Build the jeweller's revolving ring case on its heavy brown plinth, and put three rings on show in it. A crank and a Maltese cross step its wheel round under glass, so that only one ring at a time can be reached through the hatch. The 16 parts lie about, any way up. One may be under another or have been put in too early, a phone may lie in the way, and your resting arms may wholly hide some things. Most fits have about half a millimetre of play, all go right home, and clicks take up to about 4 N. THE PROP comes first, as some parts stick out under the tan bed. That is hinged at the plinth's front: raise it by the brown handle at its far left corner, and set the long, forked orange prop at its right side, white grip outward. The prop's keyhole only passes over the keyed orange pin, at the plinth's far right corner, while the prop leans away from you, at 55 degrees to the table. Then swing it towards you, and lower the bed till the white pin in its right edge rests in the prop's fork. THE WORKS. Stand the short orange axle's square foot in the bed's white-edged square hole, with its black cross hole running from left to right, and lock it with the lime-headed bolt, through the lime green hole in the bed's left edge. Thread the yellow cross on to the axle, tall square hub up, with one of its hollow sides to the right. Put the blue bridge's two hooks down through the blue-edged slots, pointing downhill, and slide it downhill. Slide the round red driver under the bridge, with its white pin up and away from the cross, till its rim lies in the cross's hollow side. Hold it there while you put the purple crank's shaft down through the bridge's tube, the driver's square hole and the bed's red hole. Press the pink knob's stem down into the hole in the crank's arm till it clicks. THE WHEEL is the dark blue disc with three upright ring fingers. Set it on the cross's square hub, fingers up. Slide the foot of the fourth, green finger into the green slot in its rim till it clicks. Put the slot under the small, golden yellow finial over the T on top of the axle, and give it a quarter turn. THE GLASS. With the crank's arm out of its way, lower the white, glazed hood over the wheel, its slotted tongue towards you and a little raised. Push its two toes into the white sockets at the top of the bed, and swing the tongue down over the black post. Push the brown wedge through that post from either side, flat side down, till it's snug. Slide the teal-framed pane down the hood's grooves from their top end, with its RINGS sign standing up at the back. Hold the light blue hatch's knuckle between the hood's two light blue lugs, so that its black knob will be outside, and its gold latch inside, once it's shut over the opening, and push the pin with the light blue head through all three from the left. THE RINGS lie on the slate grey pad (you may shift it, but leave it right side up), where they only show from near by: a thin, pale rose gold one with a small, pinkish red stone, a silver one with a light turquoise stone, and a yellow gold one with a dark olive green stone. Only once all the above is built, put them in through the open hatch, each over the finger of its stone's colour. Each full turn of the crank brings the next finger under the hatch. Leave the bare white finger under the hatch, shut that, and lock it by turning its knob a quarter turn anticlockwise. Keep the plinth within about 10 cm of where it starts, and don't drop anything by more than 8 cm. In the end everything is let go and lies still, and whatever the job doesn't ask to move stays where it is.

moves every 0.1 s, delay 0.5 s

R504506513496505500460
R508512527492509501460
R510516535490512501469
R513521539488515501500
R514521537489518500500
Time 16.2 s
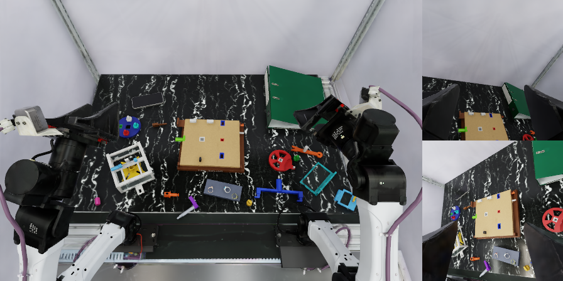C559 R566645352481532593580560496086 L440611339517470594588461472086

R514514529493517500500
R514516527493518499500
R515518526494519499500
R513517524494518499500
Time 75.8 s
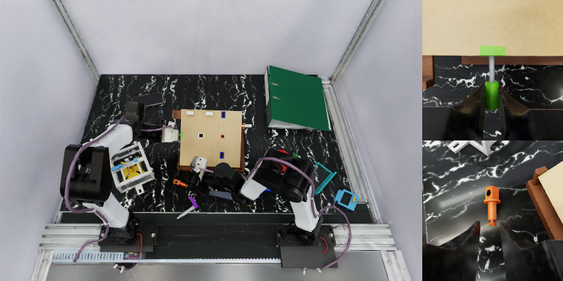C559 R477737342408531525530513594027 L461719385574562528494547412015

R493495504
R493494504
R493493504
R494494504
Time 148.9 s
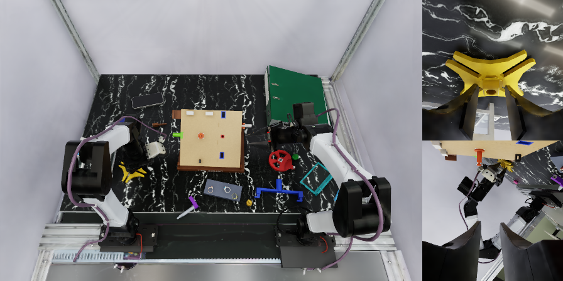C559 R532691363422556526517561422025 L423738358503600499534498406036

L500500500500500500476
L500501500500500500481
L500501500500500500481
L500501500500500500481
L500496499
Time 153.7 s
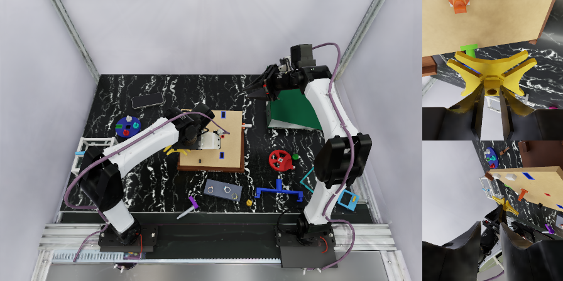C559 R531671399426556537545582466025 L473704367497593537494537407020

R503504507503501498500 L525492516512498495490
R503504506503501498500 L524492515512498495490
R503505505502501498500 L522493516511498495490
R503505505 L518494518510498495490
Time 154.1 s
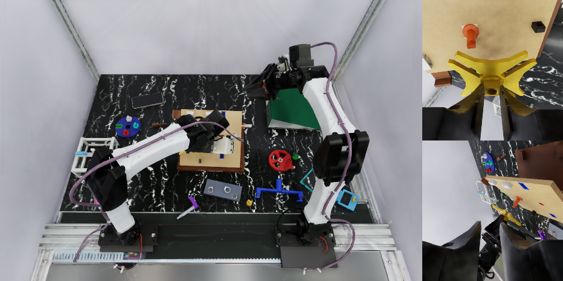C559 R531673402427556539548583471025 L484703367501590544491544411020

R502505503 L515495518510498496490
R502504502 L513497518509497496490
R501503501 L511499518508497497490
L508501518507497498490
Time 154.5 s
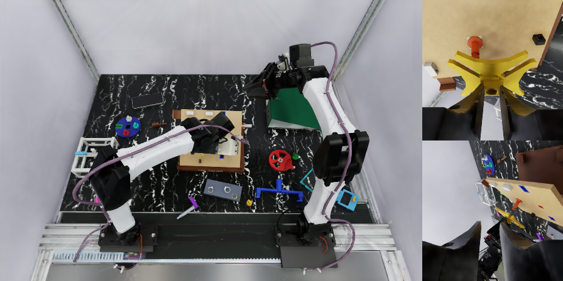C559 R531673402427555540548583473025 L488704367502588548490548413020

L507500516507497498490
L506498515507497498490
L505497514507497498490
L504497513506497499490
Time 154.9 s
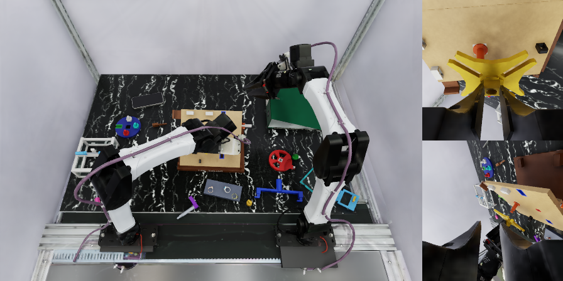C559 R532674403428556541549583474025 L490704368505586550491550414020

L503497513506497499490
L503497513506497499490
L503497512505498499490
L502497509504498499490
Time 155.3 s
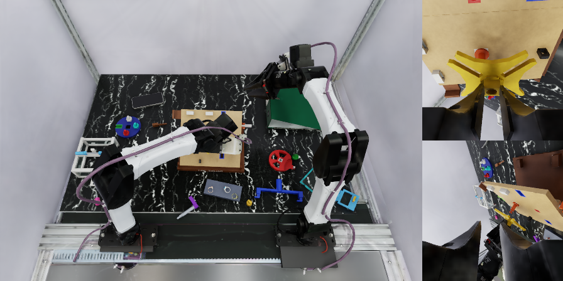C559 R532674404428556541550583474025 L492705369506586551491551414020

L501497506503499499490
L501497504
L501498501
hold
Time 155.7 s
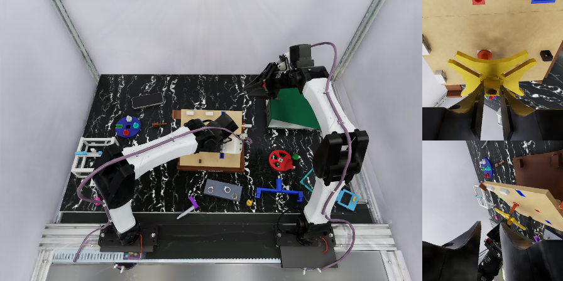C559 R532674404428556541550583474025 L492705371505585553492553416020

hold
hold
L500500500
L499501501
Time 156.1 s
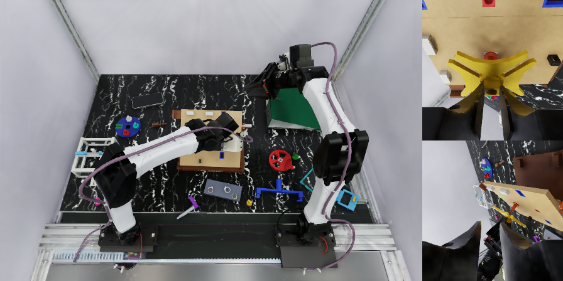C559 R532674404428556541550583474025 L493705373505583556494556417020

L499502502
L499503502
L500503502
L500505502
L500506502
L500507501
L500508501
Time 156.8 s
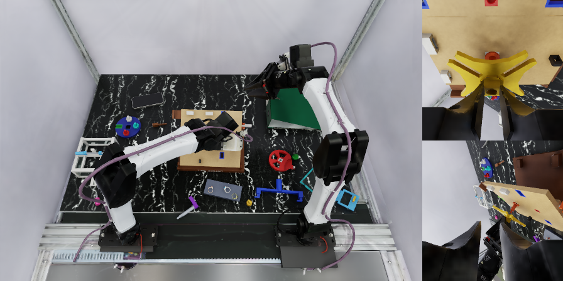C559 R532674404428556541550583474025 L492705373505583556494556417020

L500509500
L500510500
L500511500
L500511499
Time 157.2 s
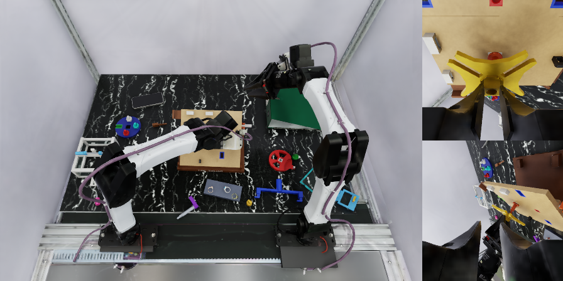C559 R532674404428556541550583474025 L492704374505582557495557418020

L499510498
L499510498
L499510497498501502490
L499510497498501502490
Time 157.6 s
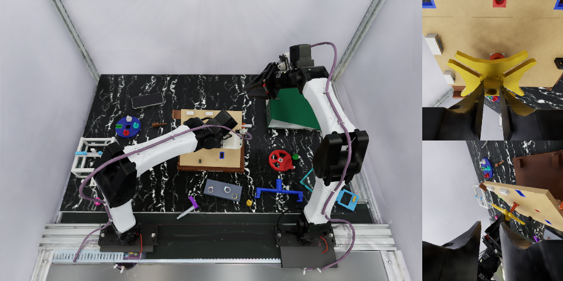C559 R532674404428556541550583474025 L492705375506582557496557418020

L499510497498501502490
L499509497498501502490
L499509497
L499509497
L499509497
L499509497
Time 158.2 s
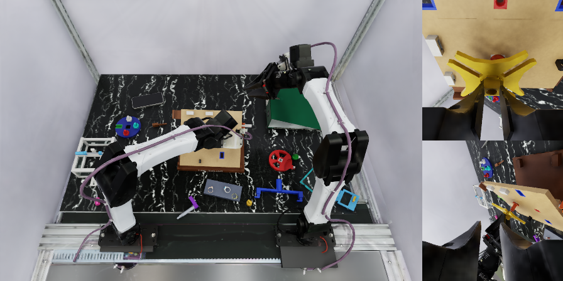C559 R532674404428556541550583474025 L493705375506582557495558418020

L499509497
L499509498
L498510496496500501490
L498510495496500501490
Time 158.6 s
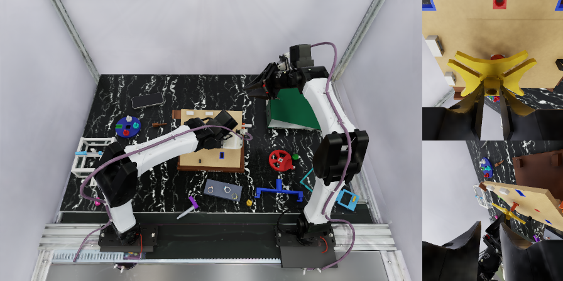C559 R532674404428556541550583474025 L493705375505581558494558419020

L497511494495500501490
L497512493495500502490
L496512492494500502490
L495512491494500502490
L495512492494500502490
L495512492494500502490
L495512492494500502490
L495512491494500502490
L495512492494500502490
L495512492494500502490
L495512492494500502490
L495512491494500502490
L495512492494500502490
L495512492494500502490
L495512492494500502490
L495512492494500502490
L495512492494500502490
L495513491493500502490
L495514490493500502490
L495514490493500502490
L495513490493500502490
L495514490493500502490
L495514491493500502490
L495514490493500502490
L495513491493500502490
L495514490493500502490
L495513490493500502490
L495513491493500502490
L495513491493500502490
L495513490493500502490
L495513491493500502490
L495514490493500502490
L495514490493500502490
L496514490493500502490
L496514490493500502490
L496514490493500502490
L495514490493500502490
L496514490493500502490
L496514490493500502490
L496514490493500502490
L496514490493500502490
L496514490493500502490
L496514490493500502490
L496514490493500502490
L496514490493500502490
L496514490493500502490
L496514490493500502490
L495514490493500503490
L494514490493500503490
L494514490493500503490
L494514490493500503490
L494514490493500503490
L494514490493500503490
L494514490493500503490
L494514490493500503490
L494514490493500503490
L494514490493500503490
L494514490493500503490
L494514490493500503490
L494514490493500503490
L494514490493500503490
L494514490493500503490
L494512489493500503490
L495509488494500502490
L496506488494500502490
L496503487495500502490
L497501487496500501490
L498498486496500501490
L499495488
L500492488498500499490
L500491491
L501491493
L501492494
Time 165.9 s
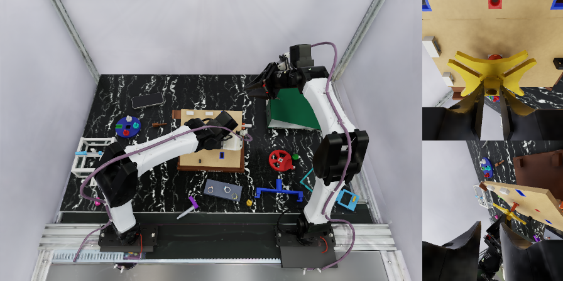C559 R532674404428556541549583474025 L492705375505582557493557418020

L501492494
L501493495
L501493495
L501494495
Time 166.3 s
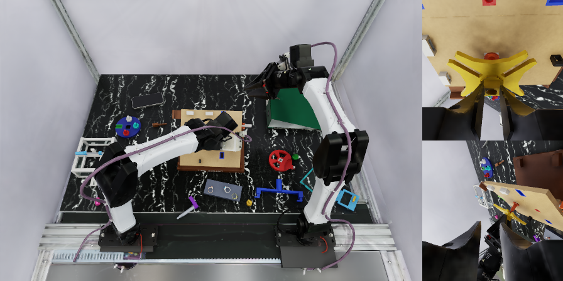C559 R532674404428556541549583474025 L492706374504583555493555417020

L501494495
L501494496
L502494497
L502494497
L502494497
L502494497
L502494497
L502494497
L502494497
L502494497
L501494498
L500494499
L499494500
L499496500
L499498500
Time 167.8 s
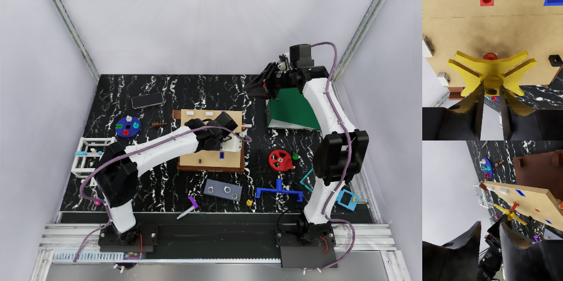C559 R532674404428556541549583474025 L492706373505584554493555417020

hold
hold
hold
hold
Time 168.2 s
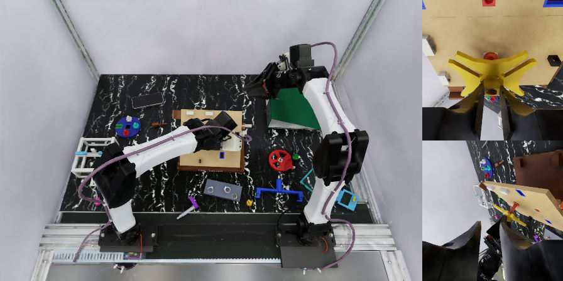C559 R532674404428556541549583474025 L492705373506584555494555417020

L501499501
L502500502502500501490
L502500502
L501500502
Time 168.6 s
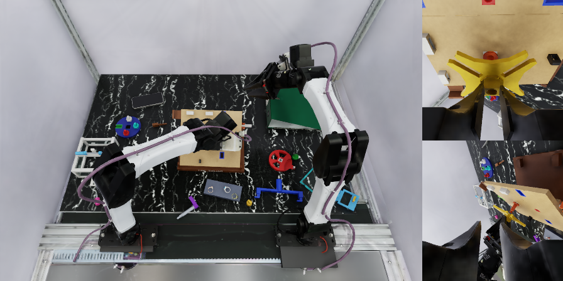C559 R532674404428556541549583474025 L492705373506584554494555416020

L501500503
L500500503
L500500503
L501500503
L501501502
L502501502
L502501501
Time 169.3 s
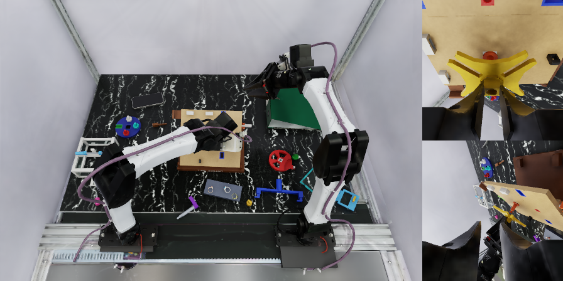C559 R532674404428556541549583474025 L492705373505583555493555417020

L502501501
L501502501
hold
hold
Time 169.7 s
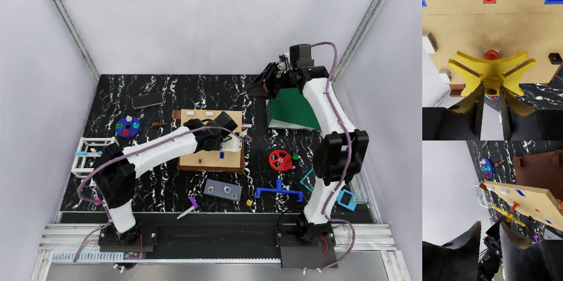C559 R532674404428556541549583474025 L492705373505583556494556417020

L501502500
L500502499
L500503500
L499504502
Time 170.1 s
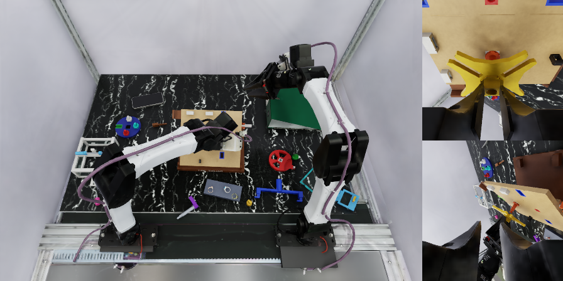C559 R532674404428556541549583474025 L492705373505583556494556418020

L499504503
L499504503
L499504502
L499504503
L498505503
L497506503
L497507503
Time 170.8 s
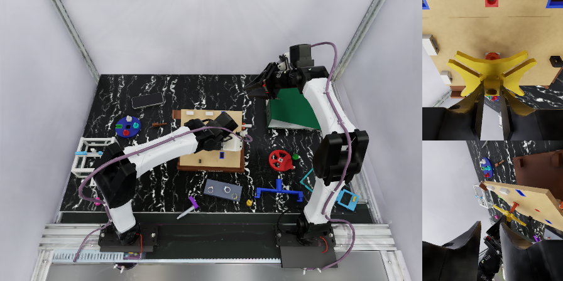C559 R532674404428556541549583474025 L492705373505583556494556418020

L496507503
L496507502
L495507502
L495507502
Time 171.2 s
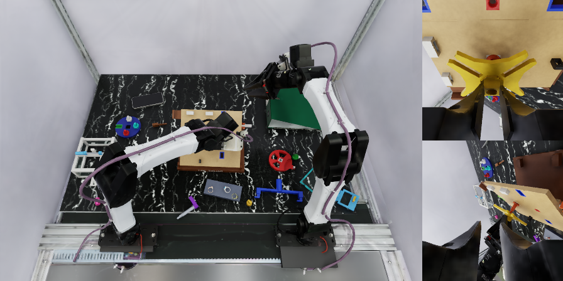C559 R532674404428556541549583474025 L493705374506582557494557418020

L495507502
L495507502
L495507502
L495507502
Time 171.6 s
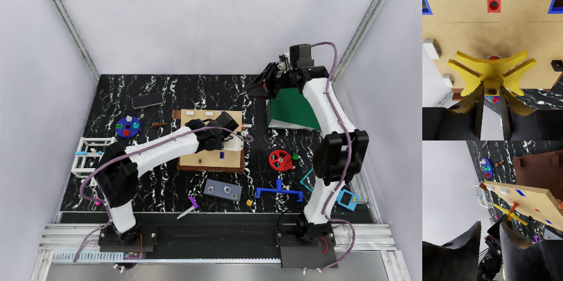C559 R532674404428556541549583474025 L493705374506582557493557418020

L495507501
L496507501
L496507501
L496507501
L496507501
L495507501
L494507501
L493507500498498501490
L492507500498498502490
L491508499497498502490
L489508499497498503490
L488508498497498503490
L488508498497498503490
L488508498497498503490
L488508498497498503490
L488508498497498503490
L488508498497498503490
L488508498497498503490
L488508498497498503490
L488508498497498503490
L488508498497498503490
L488508498497498503490
L488508498497498503490
L488508498497498503490
L488508498497498503490
L488508497496498503490
L488509497496498503490
L488509497496498503490
L488509497496498503490
L488509497496498503490
L488509497496498503490
L488509497496498503490
L488509497496498503490
L488509497496498503490
L488509497496498503490
L488509497496498503490
L488509497496498503490
L488509497496498503490
L488509497496498503490
L488509497496498503490
L487508497496498503490
L487508498497497504490
L486508498497497504490
L487508498497497504490
L487508498497498504490
L487508498497498504490
L486508498497497504490
L486508498497497504490
L487508498497497504490
L487508498497498504490
L487508498497498504490
L487508498497498504490
L486508498497497504490
L487508498497497504490
L487508498497497504490
L487509497496498504490
L486510496496498504490
L486510496496498504490
L487509496496498504490
L486510496496497504490
L486510496496497504490
L486510496496498504490
L486510496496498504490
L486510496496498504490
L486510496496498504490
L486510496496497504490
L487510496496497504490
L486510496496498504490
L486510496496498504490
L486510496496498504490
L488507495496498503490
L489504494497498503490
L490502493497498503490
L491499492497498502490
L492496491497499502490
L493494490498499501490
L494491489
L495488488
L495490489
L497491492
L499491495
L499492497
L499494498
L499495499
L500497499
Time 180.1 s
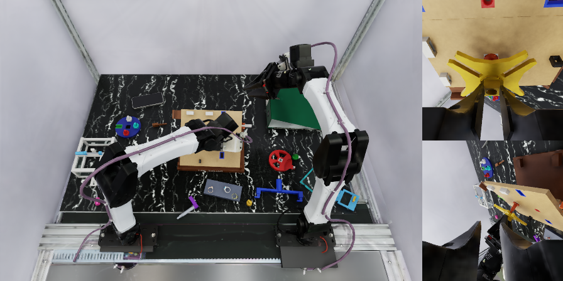C559 R532674404428556541549583474025 L492706373504583555492556417020

L502498499
L502499499
L502500499
L502501499
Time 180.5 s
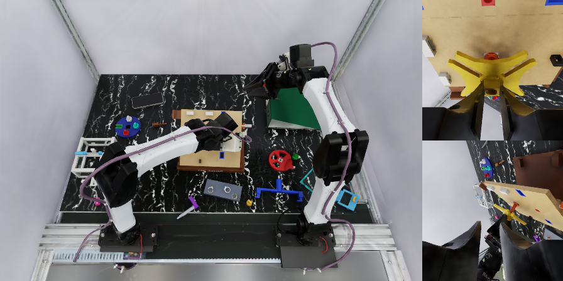C559 R532674404428556541549583474025 L492706374504583555492555417020

L502502499
L501503500
L501503500
hold
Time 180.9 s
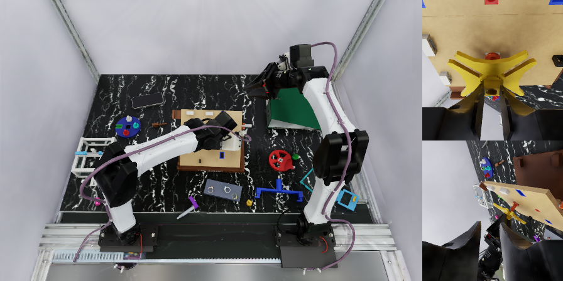C559 R532674404428556541549583474025 L491706374504583556493556417020

L501499498
L501499497
L500498497
L500499497
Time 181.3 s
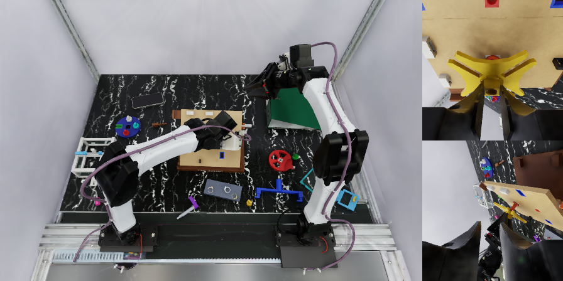C559 R532674404428556541549583474025 L492707375505583556494556417020

L500498497
L501498498
L501498498
L501498498
L501498498
L501498498
L501498498
L500498498
L500499499
L500500500
L500501501
L501502502
L501504502
L502505503
L502505503
L502505502
L503505502
L503505502
L502504502
L502504502
L501504501
L501504501
L500502501
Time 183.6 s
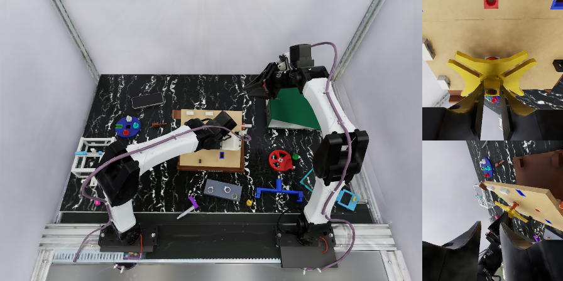C559 R532674404428556541549583474025 L492708375505583555494556417020

hold
hold
hold
L500503503
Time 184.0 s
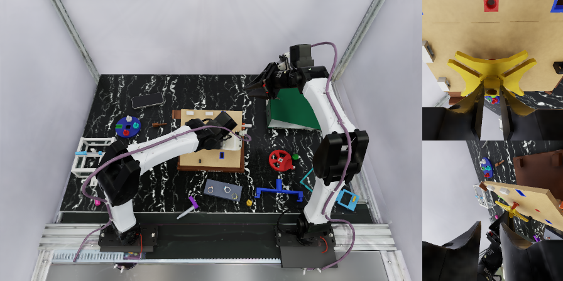C559 R532674404428556541549583474025 L492708376505583556494556417020

L500506505
L500507505
L500508506
L500507506
L500508507
L499509507
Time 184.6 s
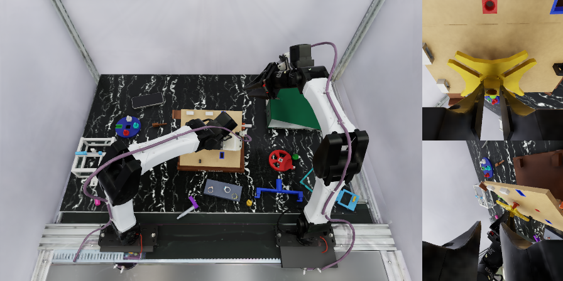C559 R532674404428556541549583474025 L492709376505583555493556417020

L499510506
L499507504
L500504503
L499504502
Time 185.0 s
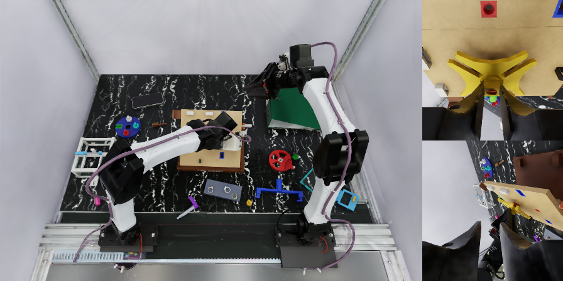C559 R532674404428556541549583474025 L492711377505583555493556417020

L499504502
L500504502
L500504502
L499503502
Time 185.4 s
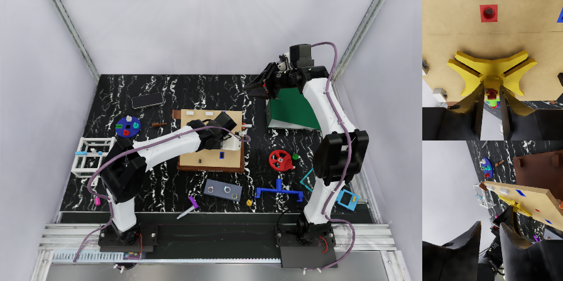C559 R532674404428556541549583474025 L492713378505583556493556417020

L499503502
L499503502
L499503502
L499503502
L499503502
L499503502
R503508492498500493528 L499503502500499499514
R508516484496499485528 L499503502500499499514
R513527475494499479521 L499503502500499499513
R516533469494498476500 L498501500
R515529472495498479500 L498502499
R515530467495496480500 L500499496
R517530466495495480500 L502495494499500501500
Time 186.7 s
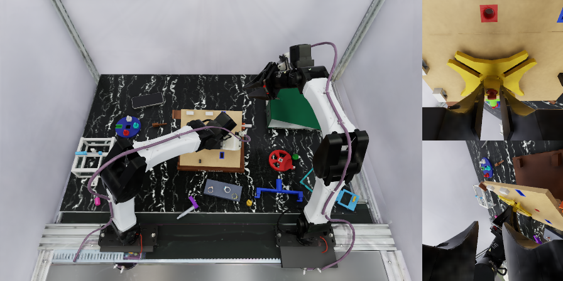C559 R532675403429557541551582473041 L492713379505583556493556418025

R517530466496495481500 L502494493
R518531464495494480500 L505488489
R519532463495493480500 L507483485
R519531463495493481500 L509478482
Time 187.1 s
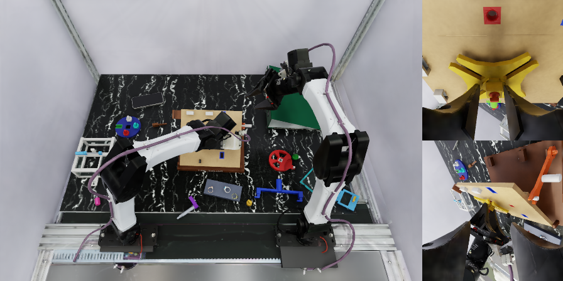C559 R537683398441572537564570468052 L493713379505582556494557418032

R520532462495493481500 L509475483
R521531461495492481500 L507475485
R521530462495492481500 L502476487500499500500
R522530461495491481500 L494477487497495498500
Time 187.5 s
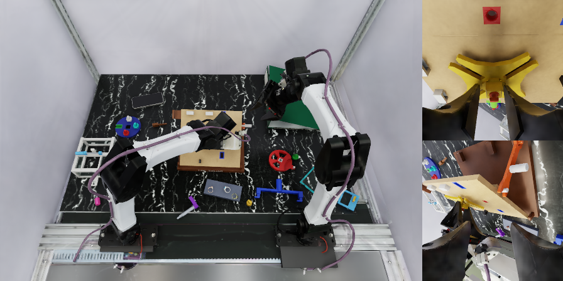C559 R542692390451582531575557467052 L492713379505583556494556417032

R523530460494491482500 L489475486494491496500
R523530460494490482500 L485475485492489494500
R524529460494490483500 L479477484490487494500
R524529460494490483500 L476479482489486494500
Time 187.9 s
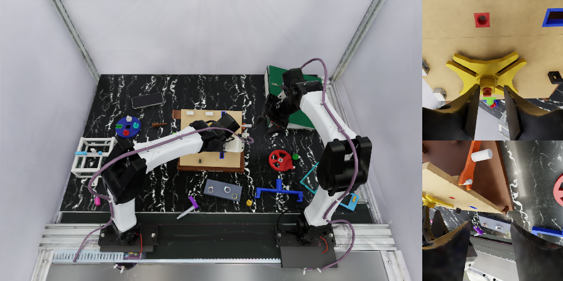C559 R548703380465591523585541468052 L495712375505584554492554416032

R524528461494490484500 L475480479488486494500
R523528462495489484500 L474479478488485494500
R523528464496489484500 L476476479489485493500
R522526467497490485500 L479474481491486492500
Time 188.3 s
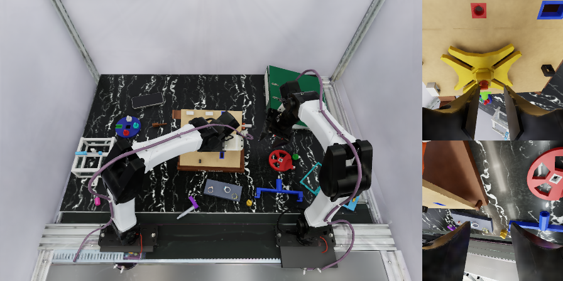C559 R552711371475595516591529472052 L493710374504587549499549413032

R521524470497490487500 L477474479490484492500
R520523472497491488500 L475475477488483491500
R517520476498492489500 L474476475486481490500
R515517479498493490500 L473477474486480490500
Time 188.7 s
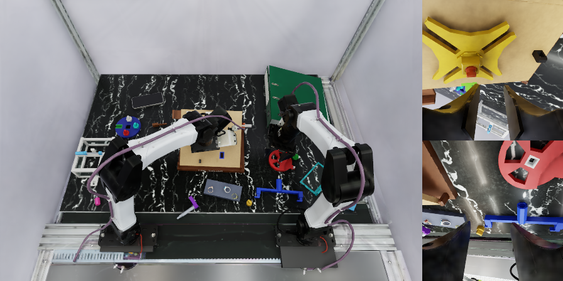C559 R559721358487599505597514478052 L485712370500593536514536408032

R510509487500494493500 L476477472486479490500
R508504493501496494500 L478477470486479490500
R506501495501496496500 L480478468485479490500
R505501495500497496500 L481479467484479491500
